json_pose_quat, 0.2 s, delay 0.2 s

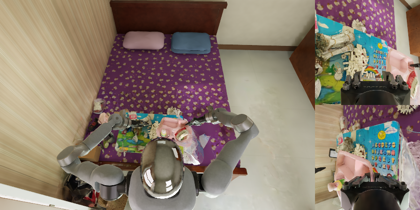R 531 -207 400, 6 74 -67, -3 -67 -74, 9. L 509 122 443, 28 -63 -72, -4 -76 65, 53. Camera -157 3 1712, 56 2 -83, 0 -100 -2
{"right": {"position": [0.531, -0.207, 0.400], "rotation": [0.406, -0.913, 0.025, -0.022], "gripper": 0.009}, "left": {"position": [0.509, 0.122, 0.443], "rotation": [0.346, 0.927, 0.033, 0.140], "gripper": 0.053}}

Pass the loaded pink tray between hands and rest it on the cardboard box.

{"right": {"position": [0.548, -0.147, 0.406], "rotation": [0.402, -0.915, -0.031, -0.001], "gripper": 0.000}, "left": {"position": [0.533, 0.140, 0.448], "rotation": [0.371, 0.926, -0.023, 0.073], "gripper": 0.052}}
